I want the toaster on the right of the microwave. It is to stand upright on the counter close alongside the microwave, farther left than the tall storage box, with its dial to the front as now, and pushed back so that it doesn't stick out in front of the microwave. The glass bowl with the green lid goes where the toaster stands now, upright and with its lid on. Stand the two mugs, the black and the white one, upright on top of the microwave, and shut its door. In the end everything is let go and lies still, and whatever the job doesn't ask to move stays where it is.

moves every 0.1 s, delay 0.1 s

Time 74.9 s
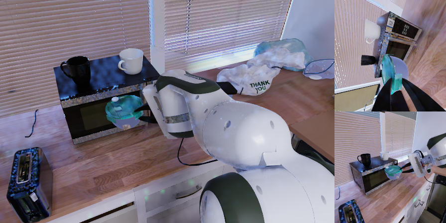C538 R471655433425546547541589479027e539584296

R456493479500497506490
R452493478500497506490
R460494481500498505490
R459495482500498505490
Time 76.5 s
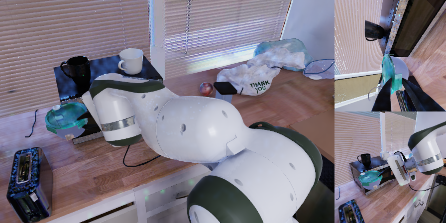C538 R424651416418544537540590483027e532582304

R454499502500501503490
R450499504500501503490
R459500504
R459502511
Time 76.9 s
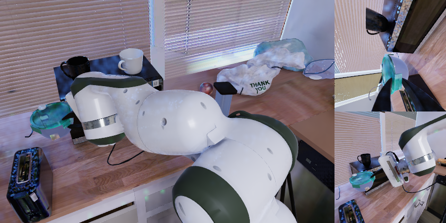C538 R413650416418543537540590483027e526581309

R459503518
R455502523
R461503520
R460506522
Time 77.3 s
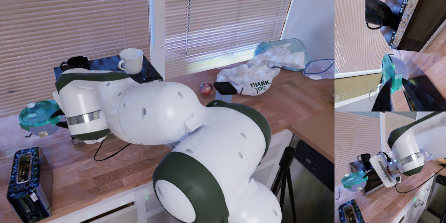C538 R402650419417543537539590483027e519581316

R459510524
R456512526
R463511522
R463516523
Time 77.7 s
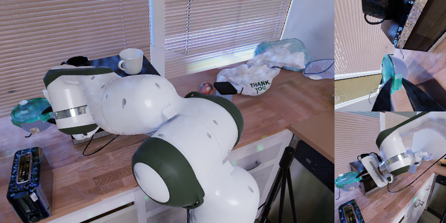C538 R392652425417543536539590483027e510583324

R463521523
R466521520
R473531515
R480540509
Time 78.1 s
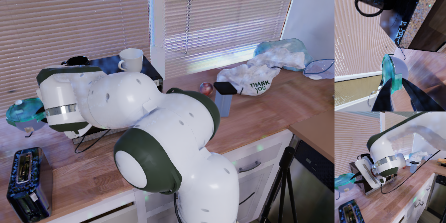C538 R383657431417543537539590483027e502586332

R487547505
R491536503
R493535502
R493535501
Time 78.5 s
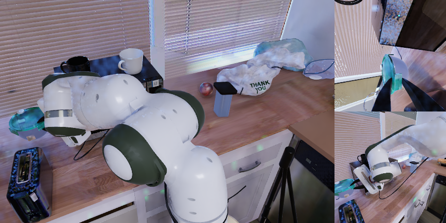C538 R381670433419544537541590482027e496590338

R493539500501500503490
R494533500501500503490
R494537500
R494535499501499503490
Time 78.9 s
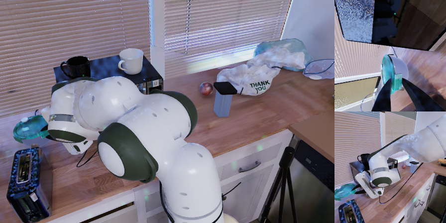C538 R381681434419545537540590481027e493592342

R494533499502499503490
R494530499502500503490
R495524499502500503490
R495518499502500503490
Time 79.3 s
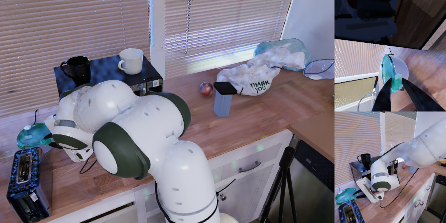C538 R380692434418545537540590481027e489595345

R495514499502500503490
R495510500502501503490
R495509500502501503490
R495509500502501503490
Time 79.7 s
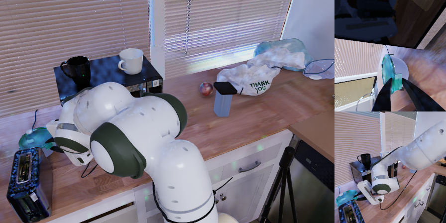C538 R380697433418545537541589481027e488597347

R495507499502500503490
R496507499502500503490
R496508500502501503490
R496506500502501503490
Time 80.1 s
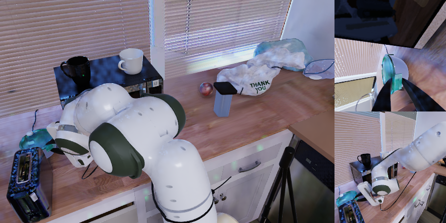C538 R380699433418545536540590481027e487597347

R496504500502501503490
R496504499
R497504499
R497504499
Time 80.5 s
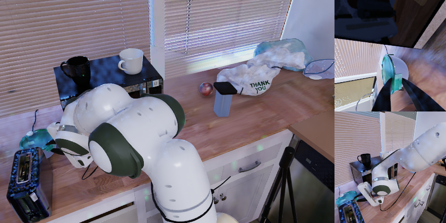C538 R380699434418544537540590482027e487598348

R497503499
R499502499
R500501498
R501501498
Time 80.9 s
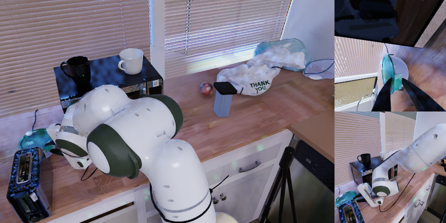C538 R379700434417542538538591483027e486598348

R501501498
R502501499
R502501499
R502501499
R502501499
R502501499
R502501499
R502501499500500500530
R502501499500500499530
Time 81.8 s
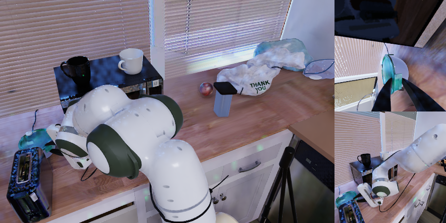C538 R379700434417541538538591483030e486598348

R502501498500500499523
R502502498
R502503498
R502503498
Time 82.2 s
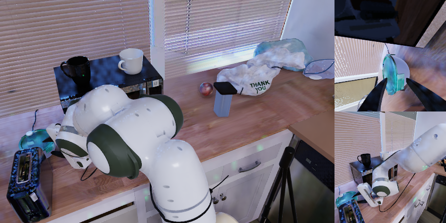C538 R378700434417541538537591483056e486598348

R502503498
R505502497
R508501495
R515496492499499498500
R520492490
R527475488499496494500
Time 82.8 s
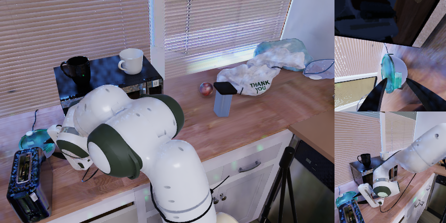C538 R380700432417542538538591483056e487597347

R531460486499494489500
R528447487498492486500
R519451489498493488500
R514453489498493489500
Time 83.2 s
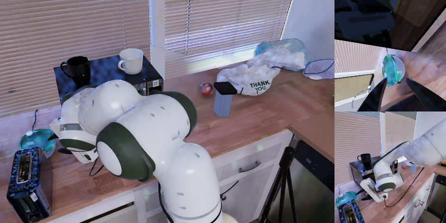C538 R388691430420551533549586486056e493592341

R510466491498494490500
R510470491497494488500
R509475492498495488500
R509469491498495487500
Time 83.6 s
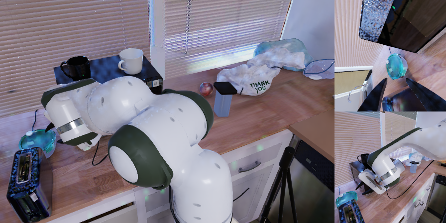C538 R391678428424559526559580489056e500587334

R508472492498496489500
R505474480498494487493
R503477469497492485493
R502482467497493486500
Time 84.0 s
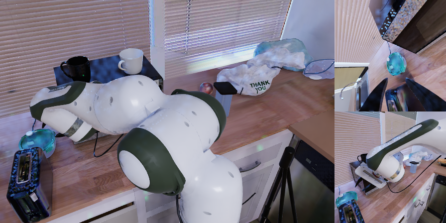C538 R392669424431569522569572494051e505585330

R500485461497494486500
R498488457498493485500
R496491454498493484500
R495491452498493484500
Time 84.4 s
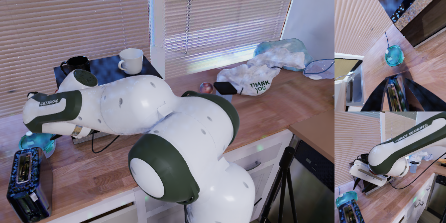C538 R391665413440578514579561499049e510583325

R495490453499493483500
R495489455499494483500
R494487457500494483500
R492486459500494483500
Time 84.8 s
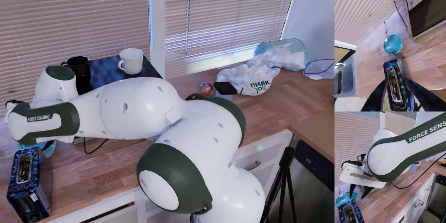C538 R390663396452587507588548506049e513582321

R491486461500494483500
R492488462500494483500
R493491463501494482500
R494493467502495483500
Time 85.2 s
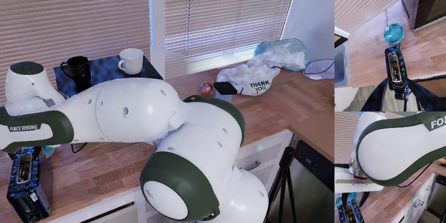C538 R389660381466594501593534515049e513582318

R497500469502495482500
R498506475502495483500
R497508485502497486500
R497510491502498488500
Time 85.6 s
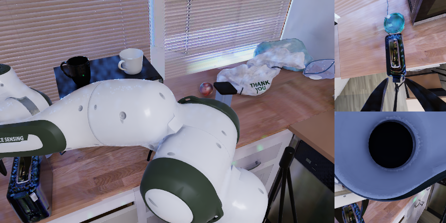C538 R390660367481598499595519524049e512582317

R497510495502499489500
R497509497502499490500
R496507499503499491500
R496505500503500492500
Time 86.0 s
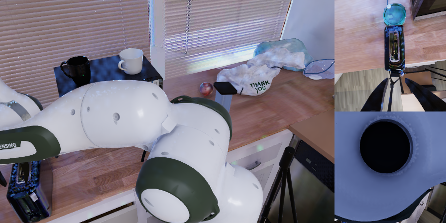C538 R392663362489599497595511529049e510582318

R495504502504501493500
R495503502504501493500
R495502504504501494500
R495502504503502494500
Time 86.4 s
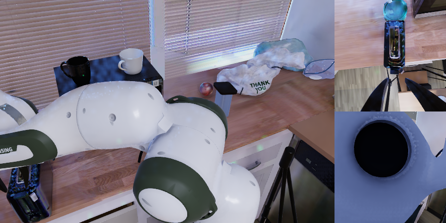C538 R393665359494600496595507532049e508582319

R495502505503502494500
R494501507504502495500
R493500508504502496500
R492499509504503497500
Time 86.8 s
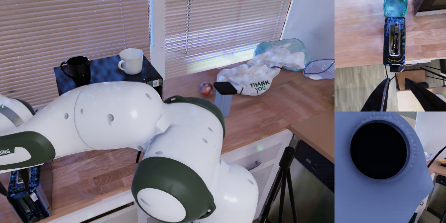C538 R393666357497600496594504533049e508582319

R493498510504503497500
R493498510504503497500
R493498510504503497500
R493499509503503498500
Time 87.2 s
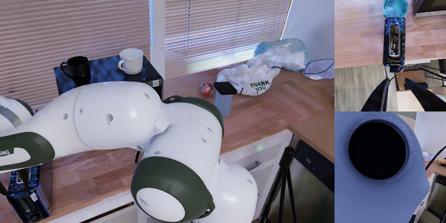C538 R393666358498600497594503533049e507583319

R494500506502502499500
R497500504
hold
hold
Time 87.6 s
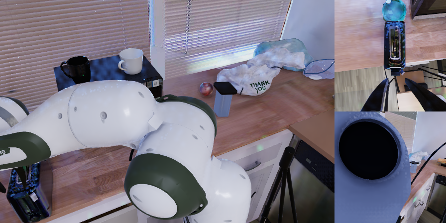C538 R391666360499600499595501531049e505583321

R502499500
R502499499
R502499499
R502499500
R503499500
R503499500
R503499500
R503499500
R503500500
R503501500
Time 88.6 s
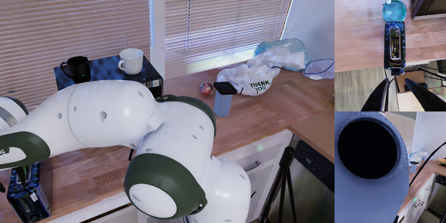C538 R391666360499600499595501531049e504583321

R502501499
R502502499
hold
hold
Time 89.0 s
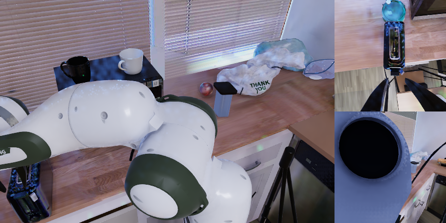C538 R391666360500600499595501531049e505583321

hold
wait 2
R498504501
R498508502
R498516503
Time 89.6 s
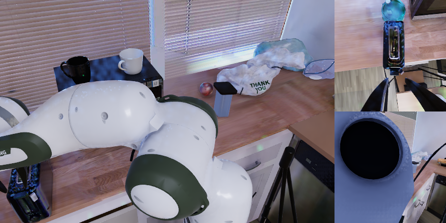C538 R392666360500600499595500531049e505583320

R496523504
R495525504
R495525504
R494522503
